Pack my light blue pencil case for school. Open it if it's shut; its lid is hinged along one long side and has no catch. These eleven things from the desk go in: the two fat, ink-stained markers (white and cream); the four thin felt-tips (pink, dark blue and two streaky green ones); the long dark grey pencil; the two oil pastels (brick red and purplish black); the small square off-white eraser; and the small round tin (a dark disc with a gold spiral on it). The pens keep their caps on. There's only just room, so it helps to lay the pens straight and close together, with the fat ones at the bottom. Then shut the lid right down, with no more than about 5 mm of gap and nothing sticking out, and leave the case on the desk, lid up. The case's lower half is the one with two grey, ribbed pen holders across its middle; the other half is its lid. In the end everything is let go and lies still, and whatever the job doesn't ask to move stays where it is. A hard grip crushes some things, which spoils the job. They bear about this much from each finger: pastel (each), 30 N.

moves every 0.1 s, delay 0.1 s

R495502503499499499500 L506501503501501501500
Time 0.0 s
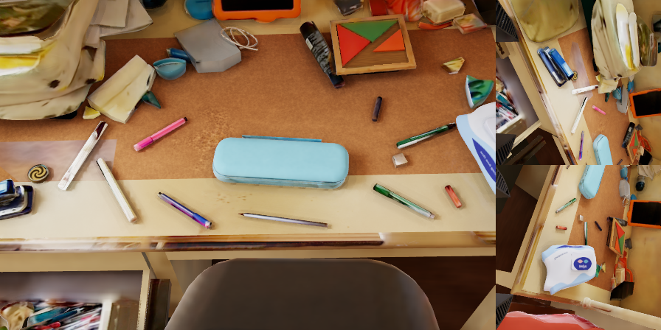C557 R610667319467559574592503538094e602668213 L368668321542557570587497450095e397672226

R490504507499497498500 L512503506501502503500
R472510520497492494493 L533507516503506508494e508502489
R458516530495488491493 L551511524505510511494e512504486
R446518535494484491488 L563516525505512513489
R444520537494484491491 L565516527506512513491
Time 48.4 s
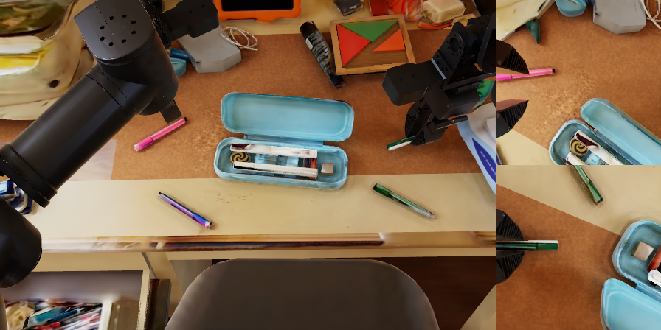C557 R559709397482598500462493592011e596638316 L452697404511599512552504415030e424643321

R487451502502502501500 L483517504496493496500
R476462500501505501500e501494501 L493523502499497499500
R453480493500510500500e491503504 L502520498
R436491491501515500500 L501512498
R426497486501515501500 L501504500
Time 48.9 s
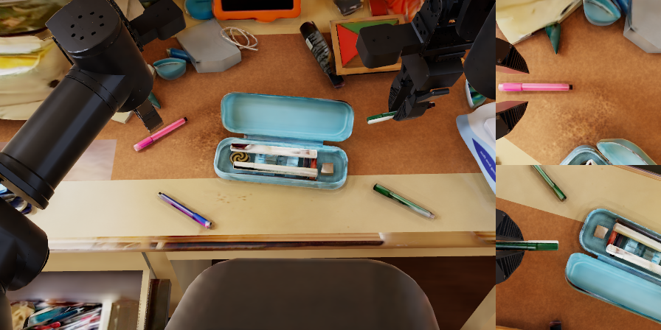C557 R547694396482598503476492597011e595635317 L448705405514599509558500418032e424644321

R428497487501516501500 L501502500
R428498487500516500500
R428498487500517500500 Le497496500
R441500490501514501500 Le497496500
R455503493501511501500 L497498501
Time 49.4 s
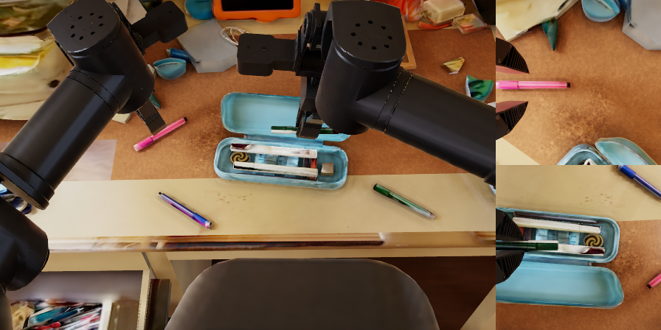C557 R510695390484598509507492599011e574639324 L449706405514599509557499418032e424644321

R478516497500507500500
R491526499
R501532501
R499530499
R500519499
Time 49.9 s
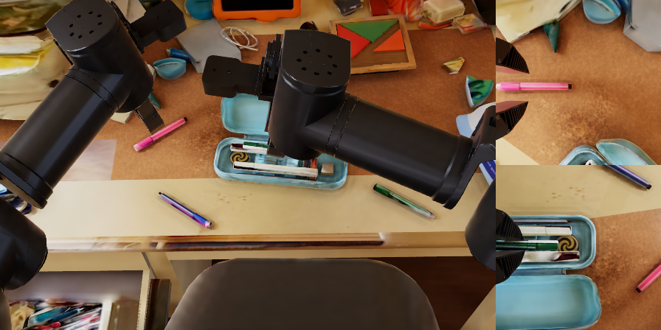C557 R501706389485598511515491598011e563645324 L448706405514599509557499418032e424644321

R500510500
R499501502
hold
R499498502
R500498502
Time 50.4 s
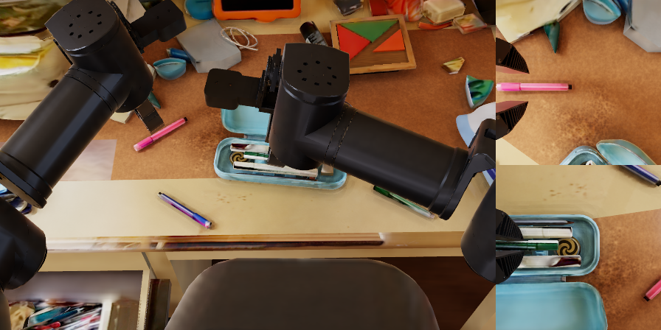C557 R501711388485598510515492599011e563648322 L448706405514599509557500418032e424644321

R500497501
R500498501
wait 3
R499503501 L504504502500499500493
R498507502500499500500 L508508505500498500493
R498510501 L509519504500499499494
R500511499 L506527503
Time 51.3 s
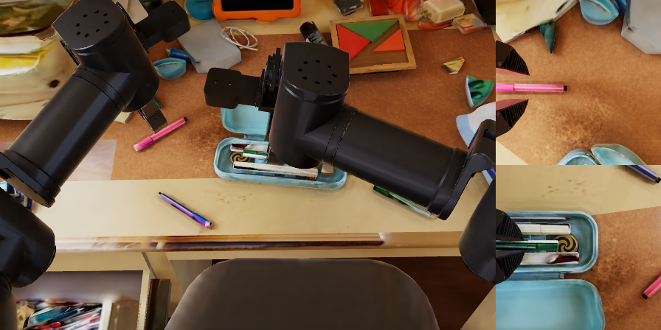C557 R501712389484598511514491599011e562648322 L450709407514598511558501419026e427645322

R500508498 L503524500
R499505498 L504515499
R499502498500500500514 L503507500500500500493
R499502498500500500510 L502504499499500500493
R499502498499499500508 L502502500500500500483
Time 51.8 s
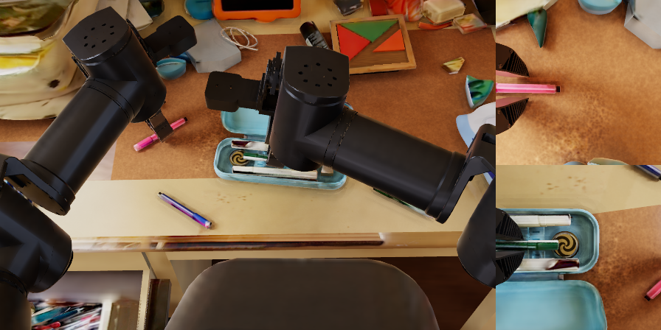C557 R501713390484598512514491599014e562649322 L451716407514599510559500419022e430647322

R500503498 L501501500500500500486
R503496497499501500500 L501500499500501500492
R504489497 L501500499
R521485491500505502500e528494500 L500494500
R537484485501508504500e546500494 L500489500
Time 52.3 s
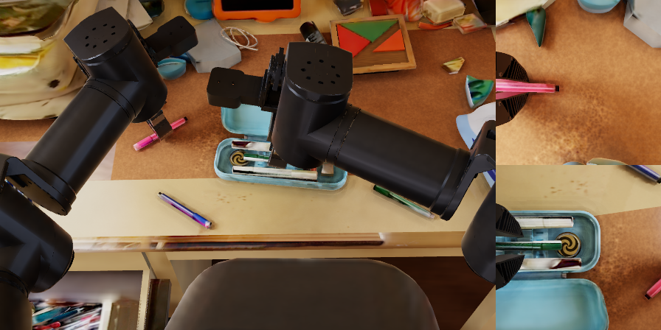C557 R504709387483598511518492598020e569649320 L451715407514599510558500419010e430646322

R555491479501512505506 L500468501
R559498473499513507506 L500450501
R563502471499514507507 L501441503
R562500472499514507505 L502443502
R558500472498513507506 L518461496502508501500
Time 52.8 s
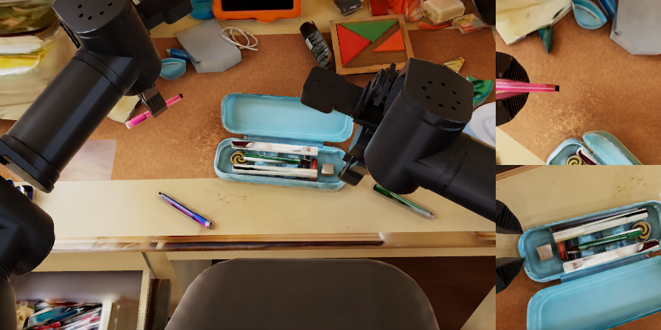C557 R536707376476596516542495591027e595654309 L452693407514599509558499419010e427639324

R557500474499513507500 L534478491502516501500
R538501482499508505500 L554493484502523501500
R521502489499505503500 L564497481503527501500
R505500494 L571500478503529501500e510498503
R501501497 L569501477503529501500e514495504
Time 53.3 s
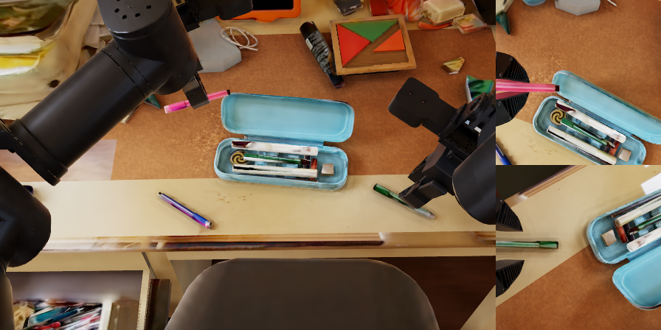C557 R554706369472594519554500584031e609658295 L475688400516598508527503404010e429636325

R499501499 L563499481504527501500
L560501482503525500500
R499501499 L538511488502516500500
R499501499 L519521493501508500500
L505532497
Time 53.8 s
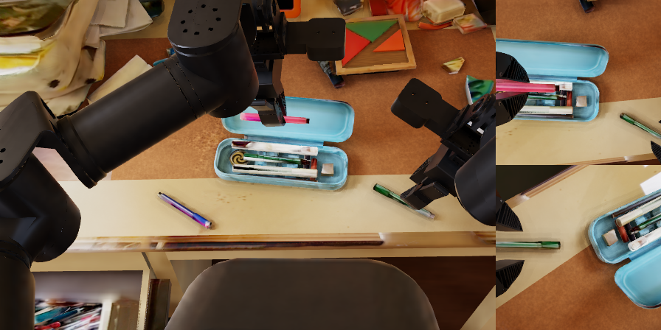C557 R554706368471594519555500584031e609658294 L503691392519598506487509401010e436638326

L502536498
L499536498
L500534498
L501523498
L501513498
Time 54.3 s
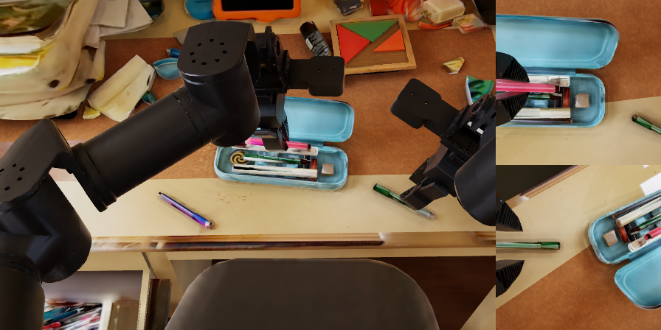C557 R554706368471594519555500584031e609659294 L503708391518598506486508401010e437644324

L501505500
Re498504499 L500502500
Re498504499
hold
hold
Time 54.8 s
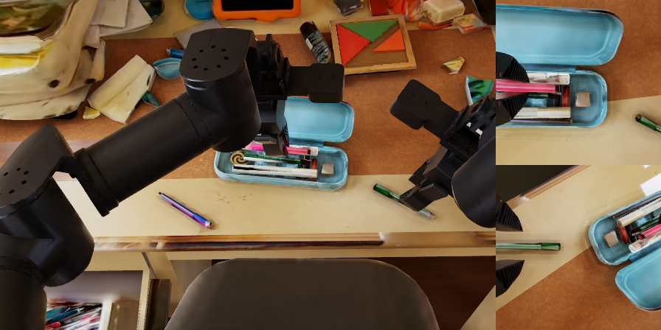C557 R553707368471594518555500584031e608659294 L503709391519598506486508401010e438646323

hold
hold
hold
hold
hold
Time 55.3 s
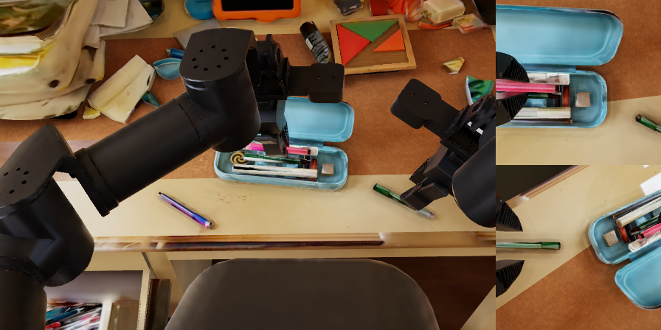C557 R554707368471594519555500584031e608659294 L503709391519598506486508401010e438646323

hold
R499504500500500500493 L500502500
R498508502500500500493 L500503500
R495518503500500500495 L500504499
R493526505 L500504500500501500500
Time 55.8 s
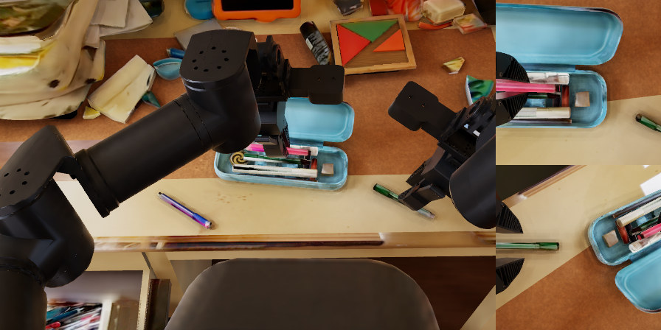C557 R553709369471594519554500584026e607661294 L503709391519598506486509401010e438646323

R494522502 L500504500500501501505
R497513501 L499502500500500501505
R499505502500500500492 L500494500
R499503501500500500492 L499487500
R500501500500500500483 L487480493499504500500
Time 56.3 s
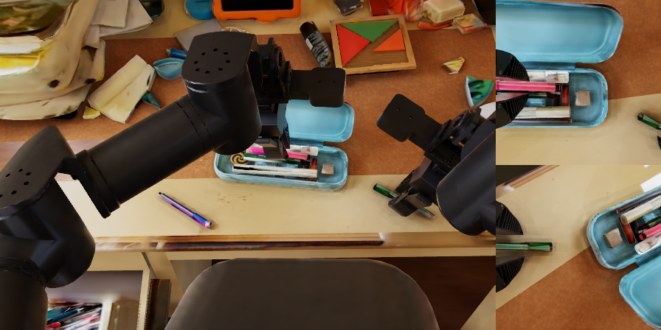C557 R550716370471594519554500584020e604665293 L503708391518598506484509402014e434646323

R501502500500500500487 L476478487498507501500
R501501499500500499492 L458486479498512501508
L449494470498517501508
R501495499 L440500467497517502512
R501489499 L443499466496518501508
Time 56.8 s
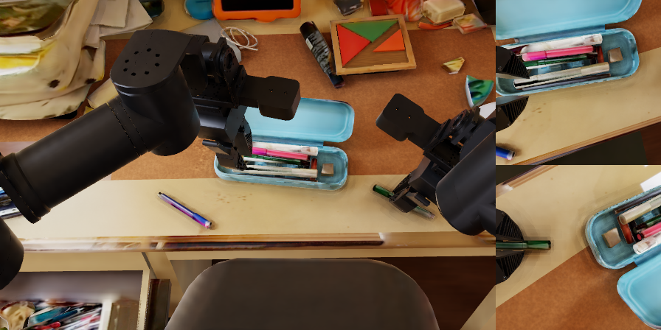C557 R550716370471594519554500584011e604665294 L484703381516599499464505407021e417643319

R494477503500499500504e498492510 L448501470496515501510
R488470504500497500500e496487517 L453504473497513501507
R467479511500492500490 L472507482498509500505
R452490517500489499504 L486508493499503500500
R442497518500486499500 L497505498
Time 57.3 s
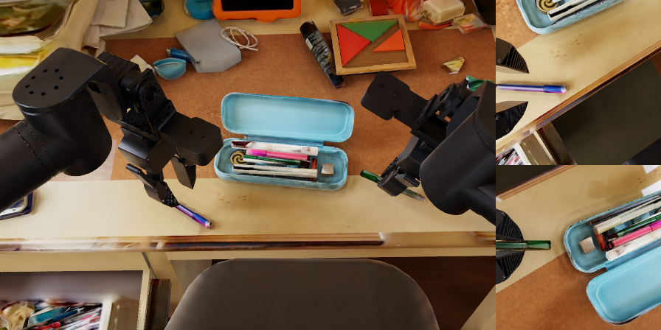C557 R541707373470594516548500588011e599660302 L462705368514599491443500418032e398641308

R440499520500486500500 L498502499e498493501
R439500520500486500500 Le498491502
R440500521500486500500 L498499501
R447502519500488500500
R454504517500490500500
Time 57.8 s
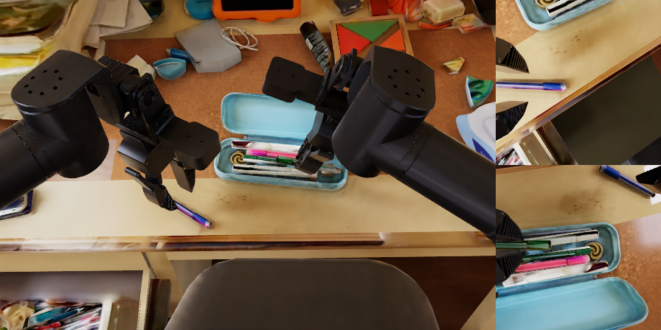C557 R509706383466594508523500597011e578656316 L462706368514599490443500418033e398640308

R473507511500494499500
R490508506500497499500
R499505503
Le499495501
Le499495501
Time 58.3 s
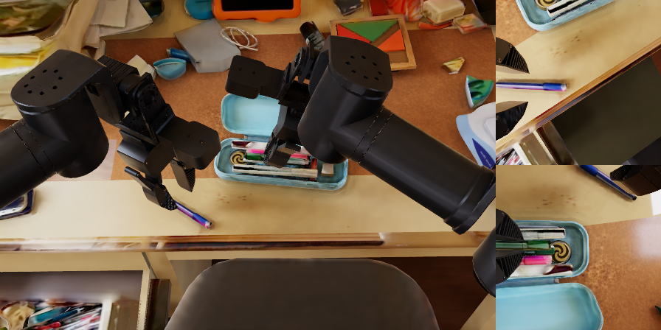C557 R499709387466594505515501599011e568654319 L462706368514599490443500418033e398639308

L498499501
hold
hold
hold
hold
hold
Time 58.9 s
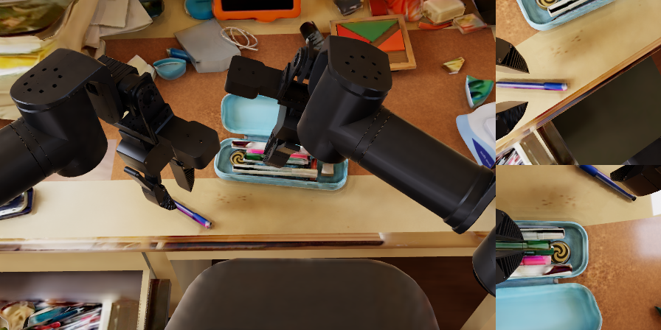C557 R499709387466594505515500599011e568654319 L462706368514599490443500418033e397638308

R500501499 L502504500500501500492
R500503498 L504508499500502500492
R501504497500499500500 L505519498500502500494
R501506498 L505528496
R501504499500499500514 L503524495
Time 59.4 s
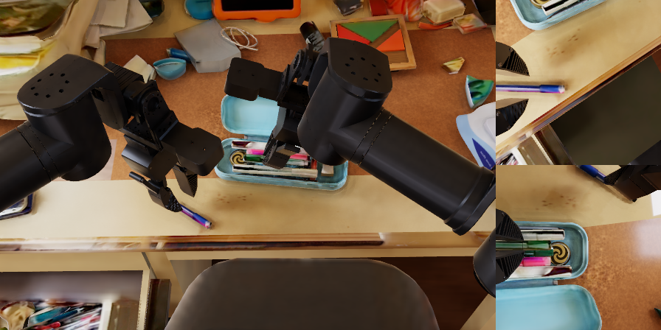C557 R499710387466594505514500599011e568654319 L463712368514599491442501419026e398640308

R501503499500500500505 L502515496
R505494498 L502507499499500500493
R509486496 L501503499499500500493
R530481492501501500500e535492497 L501501500500500500483
R549480488503502500500e552494490 L501502499500500500486
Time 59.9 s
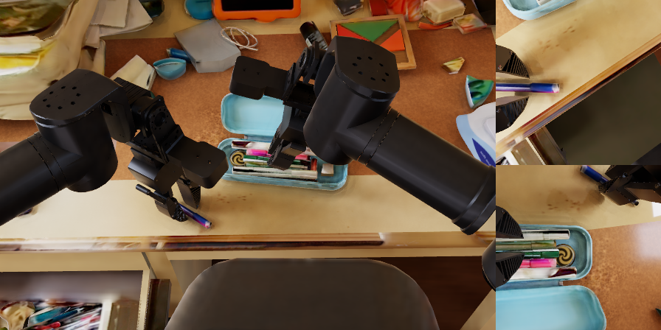C557 R503707385466594504514500599016e573654318 L464716367514599490442500419019e399642308

R564483486504503499507 L500501499500500500491
R564485481503502500507 L500500499
R566487480502502500508 L500493499
R566486480503502500505 L500485500
R563486481503502499506 L507473505500498500504
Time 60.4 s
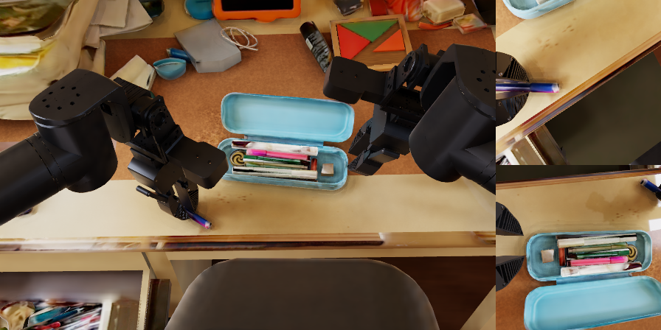C557 R536698377467594511519495598023e601651307 L464714366514599490442500419011e400642309

R560487482502502499505 L514466509500495500500
R540491488502502500500 L537477521501489500500
R523495494 L553491531501483500500
R507499496 L563498534500481500500
R503500499 L562498537500479500500
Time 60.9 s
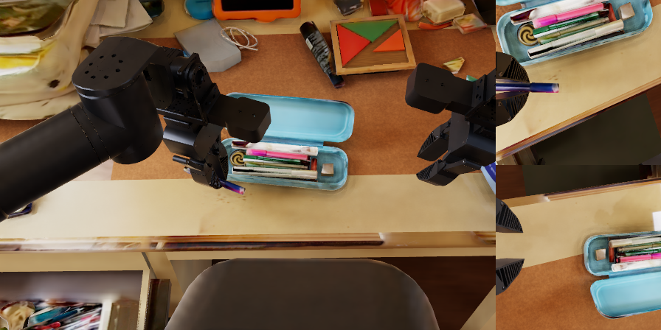C557 R557694371468594515522491597028e617647293 L480705376515599493460499409011e412640317

L556501533500481500500
L547505529500483500500
L526509518500490500500
L511509507500496500500
L501506502
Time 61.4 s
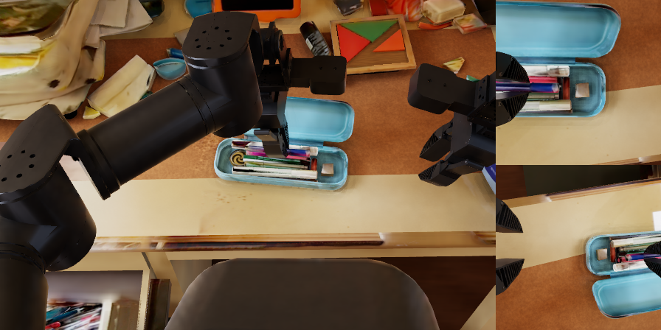C557 R557694371468594515522492597028e618647292 L503707389517599497485500401011e440640325

L502502499
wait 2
L501502500
L501504501
L501505500
L501504500
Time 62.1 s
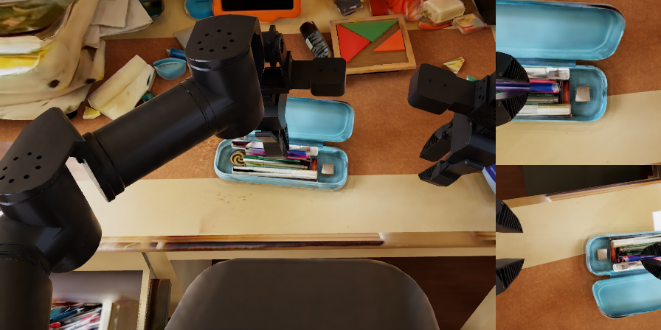C557 R557694371468594515522491597028e618647292 L503709390517599497486499401011e441641325

L501503500500501500514
L500502500500501500505
R496493504 L498495499
R491487507 L495488499500499499500
R473487522501498500500 L478481495501497498500
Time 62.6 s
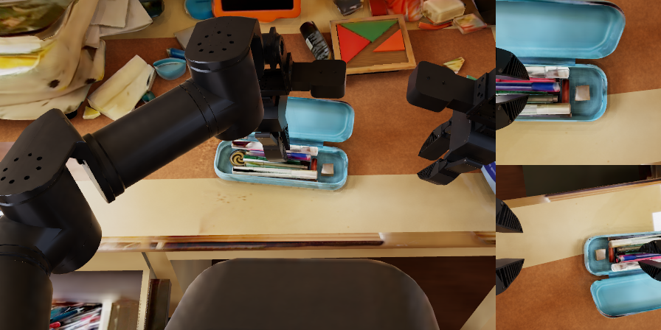C557 R556692371468594515521492597028e615647295 L503709389517599497486499401016e439641325

R458492533502498500500 L463479491502495497500
R449496539502498500500 L450482488503494496505
R448499541502498499500 L444486484503494495505
R447500542502497499506 L440489483502493495507
R447500542501497499506 L440489483502493495505
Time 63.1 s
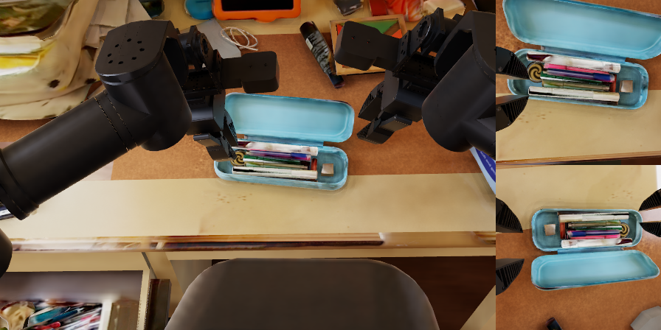C557 R533689389468593517517488598029e597647312 L479700384523597503497504400019e414641317

R457501537501499499505 L440488483503493495506
R464502531501499499500 L440488484503492495500
R478511520 L445489485502493495506e461503459
R488518511 L448490486501494495500e468502461
R493526507 L466495489500496497500
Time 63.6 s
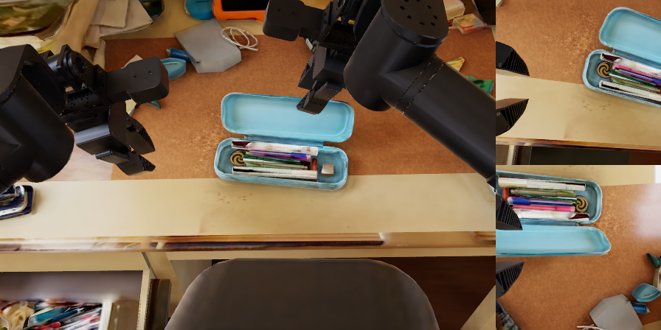C557 R513692404467593517514486598034e575644322 L449694377531594511510508401027e390641299

R491530505 L481497495
R494522502 L495499497
R498512500 L497499499
R499504501
R499502500
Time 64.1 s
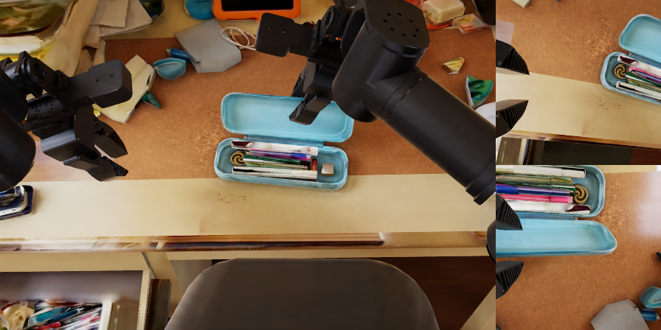C557 R511701406468593517514487598034e570647322 L441693375532594512513508401029e385641293

hold
hold
R500500498
R500499496
R500494490499500500500
R499490485497500500500
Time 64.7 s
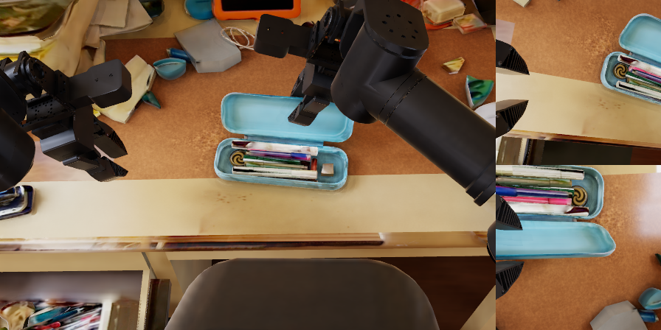C557 R510701404468593517514487598035e571647322 L441693375532594512513508401029e385641293

R497489482497500500500
R497489481497500500500
R497491480497500501500
R497494480497500501500
R496499479496499500500
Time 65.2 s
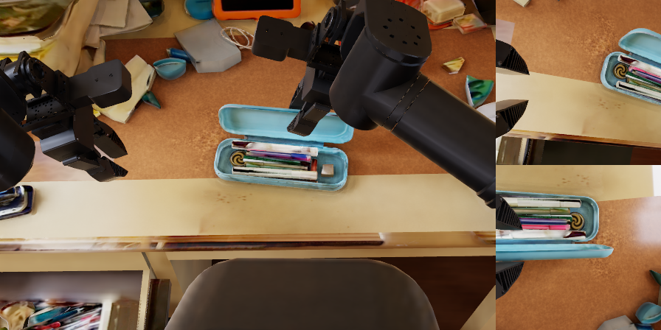C557 R509696396467594512515493599035e575647321 L441693375532594512513508401029e385641293

R496501479496499500500
R497505480496500500500
R498507481496500501500
R498510482496500501500
R498511483496500500500
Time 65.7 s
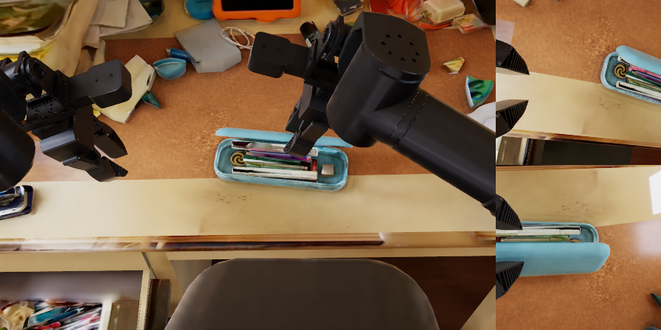C557 R508698385466594505515500599035e577649320 L441693375532594512513508401029e385641293

R497513485497500500500
R498515486497500500500
R499517488496500500500
R499516491497500501500
R500512495
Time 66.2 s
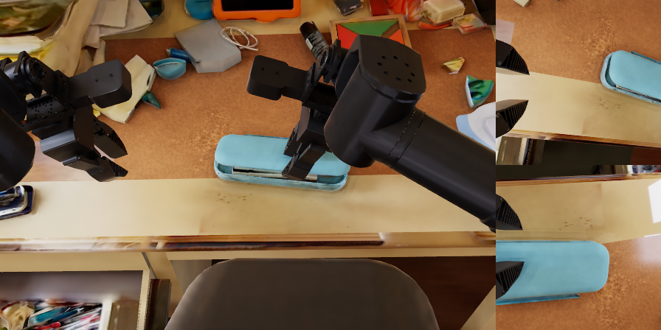C557 R507705379466594500515505599035e578652318 L441693375532594512513508401029e385641293

R500507497498500500500e501499500
R500503499e501497502
R501503501
R501504500
R501504500
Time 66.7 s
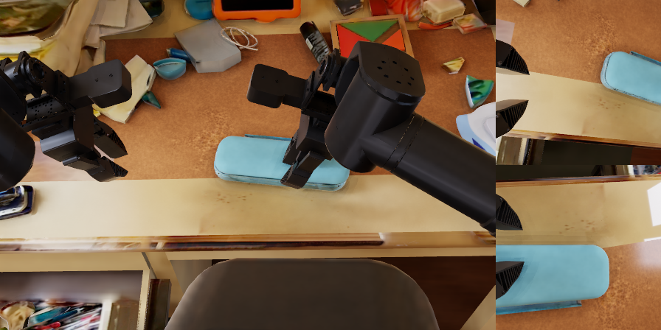C557 R506707378465594499514507599035e578653317 L441693375532594512513508401029e385641293

R501504499
R501504499
R501504499
R501504499
R501504499
R501504499
R501504499
R502504499
R502499499
R501495498
R505483495
R508472493
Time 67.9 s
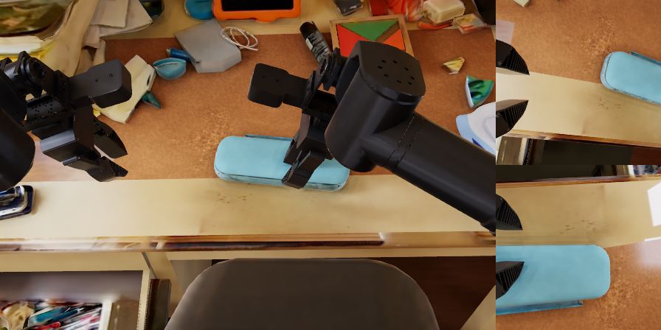C557 R507706378465594498515507599035e580653317 L441693375532594512513508401029e385641293

R520470484501500500513
R529473474500500500513
R532476471500500500519
R529477471501499500513
R519485480501499500510
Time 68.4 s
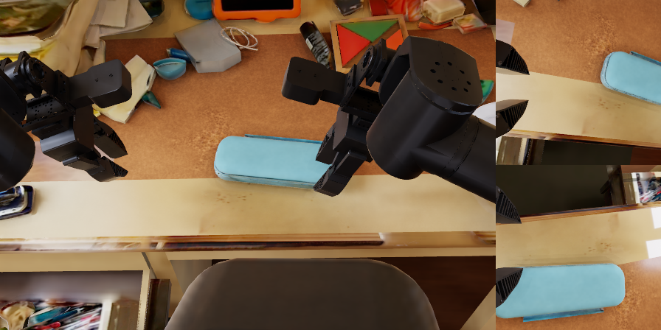C557 R521692365466594498515507599054e593648314 L441693375532594512513508401029e385641293

R510492489500499501505
R503497494
R501499499e503495500
Re501495501
R501498501
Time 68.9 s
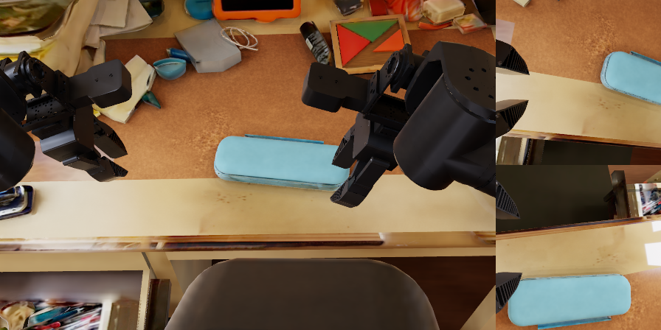C557 R523690362465594498514508599059e599646311 L441693375532594512513508401029e385641293

hold
hold
hold
hold
hold
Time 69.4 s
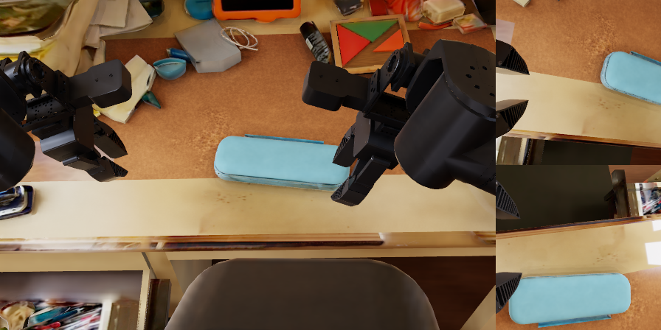C557 R523690362465594498514507599059e599646311 L441693375532594512513508401029e385641293

hold
hold
hold
hold
hold
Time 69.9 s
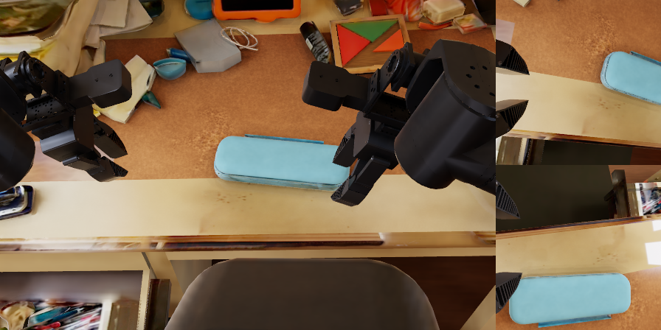C557 R524690362465594498514507599059e599645311 L441693375532594512513508401029e385641293

hold
hold
hold
hold
hold
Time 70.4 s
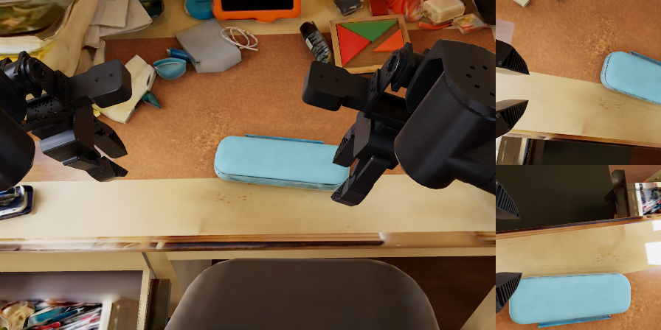C557 R524690362465594498514507599059e599645311 L441693375532594512513508401029e385641293

done
